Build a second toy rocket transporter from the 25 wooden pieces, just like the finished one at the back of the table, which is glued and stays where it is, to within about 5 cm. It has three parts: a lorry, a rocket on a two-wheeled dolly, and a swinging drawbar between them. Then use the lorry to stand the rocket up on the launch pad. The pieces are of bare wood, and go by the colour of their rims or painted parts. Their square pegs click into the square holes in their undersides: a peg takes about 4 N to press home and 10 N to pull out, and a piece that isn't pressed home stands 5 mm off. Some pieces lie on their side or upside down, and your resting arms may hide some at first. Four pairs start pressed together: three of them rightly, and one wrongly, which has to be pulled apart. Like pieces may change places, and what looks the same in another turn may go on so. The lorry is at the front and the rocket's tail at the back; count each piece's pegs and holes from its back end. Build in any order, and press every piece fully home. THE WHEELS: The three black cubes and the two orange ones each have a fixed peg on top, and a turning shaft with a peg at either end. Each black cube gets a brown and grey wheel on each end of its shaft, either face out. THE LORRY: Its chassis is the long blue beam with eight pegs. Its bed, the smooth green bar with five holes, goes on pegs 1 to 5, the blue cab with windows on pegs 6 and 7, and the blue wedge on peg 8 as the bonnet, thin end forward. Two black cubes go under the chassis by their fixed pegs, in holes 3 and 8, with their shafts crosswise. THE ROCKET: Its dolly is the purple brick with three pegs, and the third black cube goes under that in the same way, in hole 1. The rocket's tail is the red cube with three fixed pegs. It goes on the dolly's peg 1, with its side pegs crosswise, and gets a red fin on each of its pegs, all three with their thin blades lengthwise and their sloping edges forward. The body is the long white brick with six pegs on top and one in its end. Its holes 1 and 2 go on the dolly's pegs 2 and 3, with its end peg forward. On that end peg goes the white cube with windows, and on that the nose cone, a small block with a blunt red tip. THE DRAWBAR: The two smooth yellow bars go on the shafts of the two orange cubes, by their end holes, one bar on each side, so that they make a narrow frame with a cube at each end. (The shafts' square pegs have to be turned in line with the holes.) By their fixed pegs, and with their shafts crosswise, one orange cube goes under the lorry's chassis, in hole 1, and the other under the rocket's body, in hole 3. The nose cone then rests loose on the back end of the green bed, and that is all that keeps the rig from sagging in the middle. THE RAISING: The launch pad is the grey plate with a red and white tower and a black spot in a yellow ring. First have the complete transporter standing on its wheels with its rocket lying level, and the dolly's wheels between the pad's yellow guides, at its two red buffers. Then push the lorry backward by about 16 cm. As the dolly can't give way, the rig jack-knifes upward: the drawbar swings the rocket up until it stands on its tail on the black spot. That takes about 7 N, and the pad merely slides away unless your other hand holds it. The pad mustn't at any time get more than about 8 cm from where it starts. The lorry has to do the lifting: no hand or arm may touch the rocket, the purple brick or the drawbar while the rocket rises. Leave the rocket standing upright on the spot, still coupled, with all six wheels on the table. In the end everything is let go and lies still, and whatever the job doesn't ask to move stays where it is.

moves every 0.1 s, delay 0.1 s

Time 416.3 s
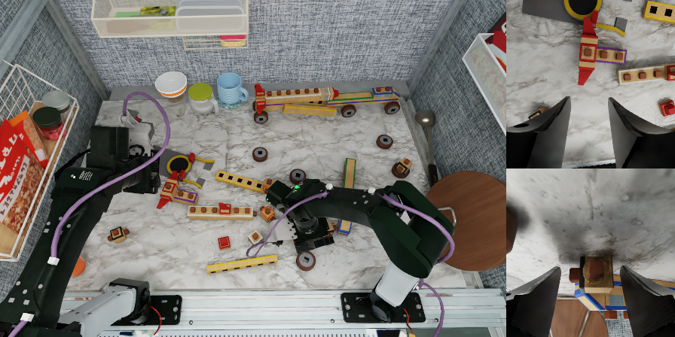C558 R548713329525597504480501598061 L434666347508576565599500488040

R500500500500500500460
R500500500500500500460
R500500500500500500460
R500500500500500500460
R499485501500501501490 L514502499501502494500
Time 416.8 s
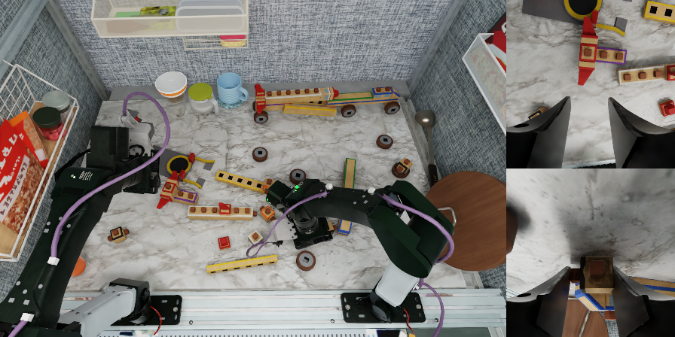C558 R548713329526597504480501598043 L434666347508576565599500488040

R498470501500501502490 L528505498502504488500
R495468503498504508490 L542508498502506482500
R491467507498507514490 L553508497503508478500
R490474507498508515490 L548503499504508479500
R489480507497508517490 L549501500503508478500
R486484506496507519490 L550499501503508477500
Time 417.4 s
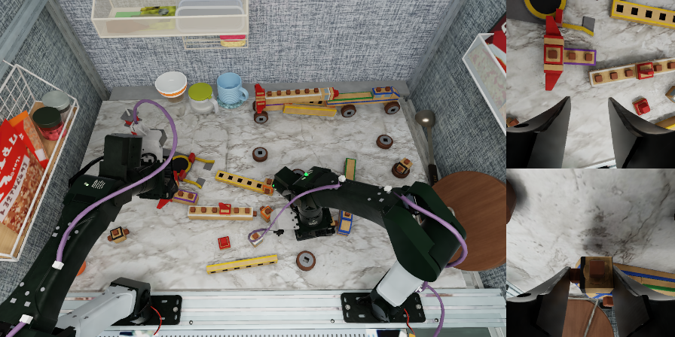C558 R548708330517599499488503599043 L445671346523574564597485483040

R486484506497506518490 L546499501502508480500
R483482509499507521490 L550500499501509479500
R479481511500507523490 L552500499500510478500
R480482511501505521490 L545500499500509480500
R478482514502506524490 L547502499498510480500
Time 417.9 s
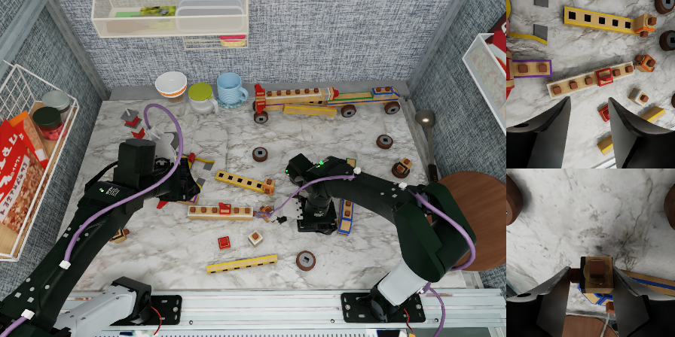C558 R547706331499600491498509600043 L460673345543566561590465475040

R475481516502506526490 L550501499498510479500
R477482515503505522490 L542499499499509482500
R476481516504505524490 L544500497498511482500
R474480516504504527490 L545498497497511481500
R474479518504505531490 L552500496496513480500
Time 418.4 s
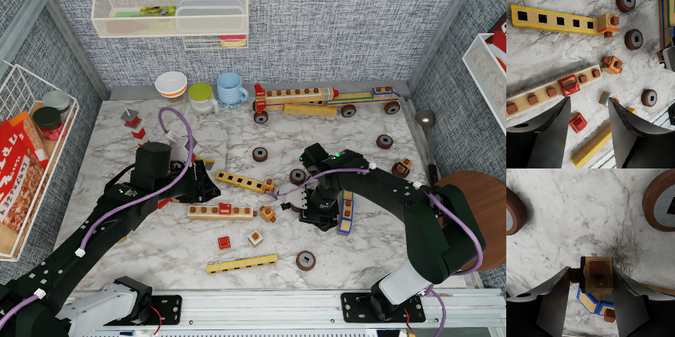C558 R544705333478597489505512599043 L473676345559559555580448470040

R475479519504506533490 L556503494494515479500
R474480516505505533490 L555501493494515479500
R472481514505503533490 L555498494494516479500
R472479514506502534490 L553496493494516479500
R471477517508502534490 L552495492494516480500
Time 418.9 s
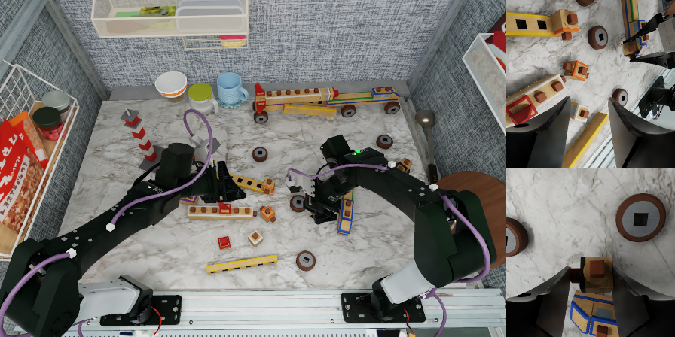C558 R539702338448585494512514598043 L490681345576551540564431466040

R472476517509501534490 L548494492494516482500
R473475517510500533490 L545491492495515483500
R473473518511499532490 L542488493496515484500
R475472518512499531490 L540483495497514484500
R476472517512498529490 L537481496499513485500
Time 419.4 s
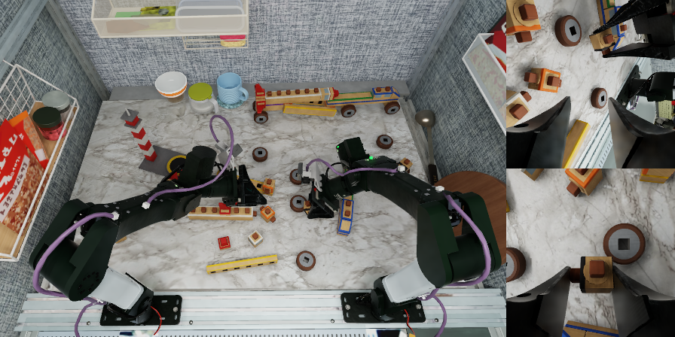C558 R534701343422563501512514598043 L506687343588542522548418469040

R477472516512498528490 L533483496499512487500
R479471516512497526490 L525490496500510490500
R481473514511497524490 L518495497501508492500
R483474513510497521490 L512493497502506493500
R485477510509496519490 L510490497503506494500
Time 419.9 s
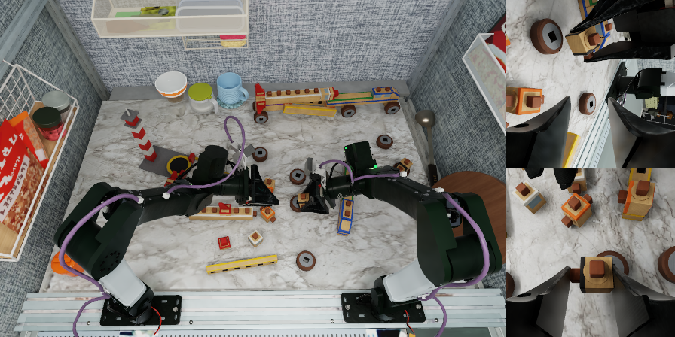C558 R530698346411545506510507599043 L512688343592537515540414469040

R487480509507496516490 L508488496503505495500
R489483507506496514490 L507490495502505496500
R492489506505497512490 L507491495502505496500
R494493504504497511490 L507491495502505496500
R496496503504497509490 L507491495502505497500
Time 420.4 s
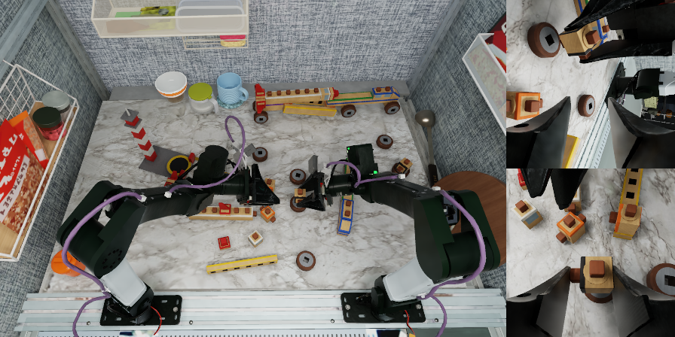C558 R527696349406533507508503600043 L513687344593534515538413468040

R497497503503497507490 L506492495501504497500
R497496502503497506490 L506493495501504497500
R498497501503497505490 L506493494501504497500
R498497501503497505490 L506493494501504497500
R497496500503497505490 L506493495501504497500
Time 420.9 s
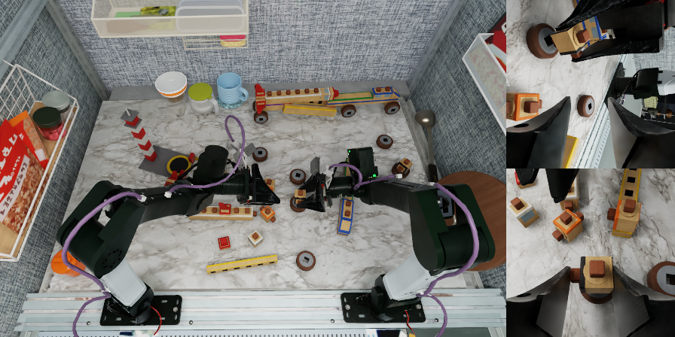C558 R528699350405530507509503600043 L513687344593534515537413467040

R496493500504497505490 L506493494501504497500
R496491500504497505490 L506493494501504497500
R496490500504497505490 L506493494501504497500
R496490501503497504490 L506494494501505497500
R496490500503497504490 L506494494501505498500
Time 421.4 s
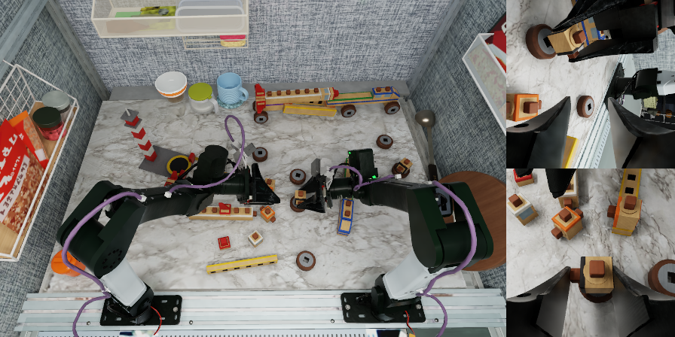C558 R528700350405530507508502600043 L513687344593534515537413467040

R496490500503497504490 L505494495501504498500
R496490500502497504490 L504495496501503498500
R496490500502497504490 L504495497501503498500
R496490500502497504490 L504495496501503498500
R496490500502497504490 L504495496501503498500
R496490500502497504490 L504495496501503498500
R497491500502498504490 L504495496501503498500
